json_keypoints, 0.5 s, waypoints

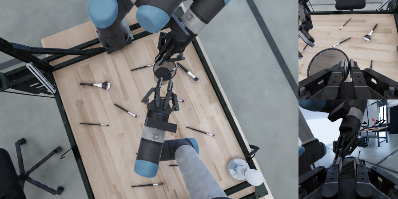R 106 105 252, 58 82 -6, 80 -57 -19, 26. L 130 203 223, -68 -21 -70, -17 98 -12, 9. Camera 11 12 804, 4 12 -99, 93 -37 0
{"right": {"points": [37.1, 7.5, 258.3, 87.7, 118.7, 256.0, 124.6, 92.1, 247.2]}, "left": {"points": [211.3, 227.5, 307.3, 127.2, 217.1, 221.1, 132.3, 188.6, 224.5]}}

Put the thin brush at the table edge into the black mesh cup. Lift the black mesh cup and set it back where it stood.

{"right": {"points": [-14.6, -68.9, 279.5, 18.9, 54.4, 282.1, 89.4, 4.1, 265.0]}, "left": {"points": [265.8, 281.2, 296.7, 181.8, 266.5, 211.7, 185.3, 246.9, 213.9]}}
